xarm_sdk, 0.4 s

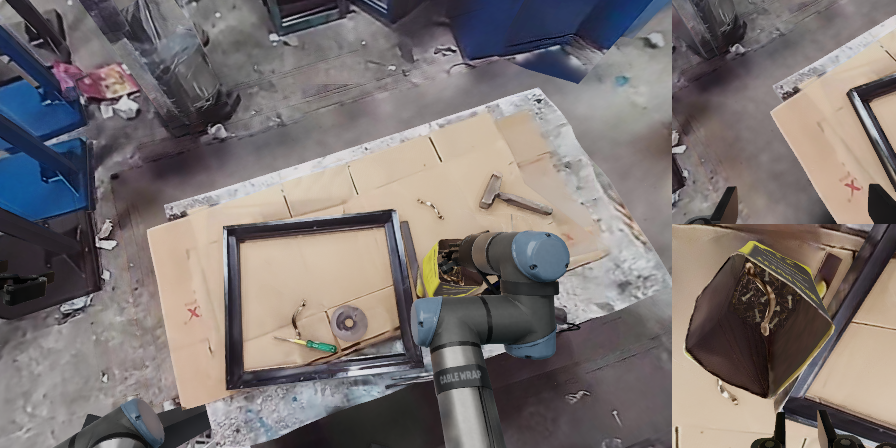R 630 -316 240, 23 23 -95, -71 70 0, 25. L 374 445 414, 46 0 -89, -1 -100 0, 87. Camera 352 -117 1098, 32 7 -95, 22 -98 0
right.set_servo_cartesian([630.2, -316.1, 240.2, 179.9, 18.9, -134.7])
right.set_gripper_position(246)
left.set_servo_cartesian([374.4, 445.4, 413.9, -179.7, -27.2, -0.7])
left.set_gripper_position(846)

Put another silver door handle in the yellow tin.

right.set_servo_cartesian([627.7, -288.4, 223.5, 176.0, 16.3, -138.1])
right.set_gripper_position(241)
